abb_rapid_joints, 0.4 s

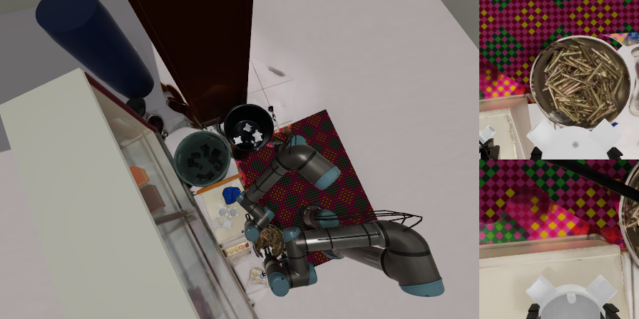R joints 120 -63 102 -126 -92 30, 444 149 235, -3 -5 -100, 1 100 -5, 52. L joints 83 -101 117 -105 -93 -5, 401 320 416, -2 -4 -100, 4 100 -4, 52. Camera 450 -31 1459, -6 -21 -98, -95 30 -1
T_ROB_R: MoveAbsJ [119.9,-62.8,102.0,-126.5,-91.8,30.5], vmax, fine, tool0;
T_ROB_R: g_MoveTo 51.8;
T_ROB_L: MoveAbsJ [82.7,-101.2,117.3,-104.9,-92.7,-5.0], vmax, fine, tool0;
T_ROB_L: g_MoveTo 51.5;

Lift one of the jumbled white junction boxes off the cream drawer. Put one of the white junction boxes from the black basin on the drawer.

T_ROB_R: MoveAbsJ [119.9,-61.4,101.8,-126.8,-91.7,30.4], vmax, fine, tool0;
T_ROB_R: g_MoveTo 18.1;
T_ROB_L: g_MoveTo 11.3;
